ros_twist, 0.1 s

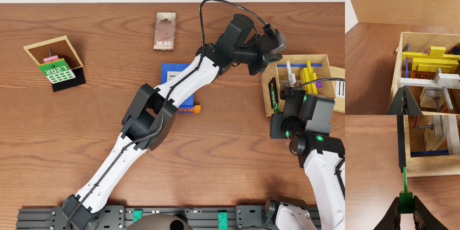R 274 -283 106, 56 2 -83, 1 -100 -1, 12. L 443 -286 150, 7 -95 -32, -100 -8 2, 0. Camera 3 20 883, 34 0 -94, 0 -100 0

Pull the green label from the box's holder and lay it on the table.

right_twist: {linear: {x: -0.017, y: -0.001, z: -0.001}, angular: {x: -0.02, y: 0.00, z: -0.02}}
right_gripper: {position: 0.010}
left_twist: {linear: {x: 0.000, y: 0.000, z: 0.000}, angular: {x: -0.02, y: 0.00, z: 0.03}}
left_gripper: {position: 0.000}
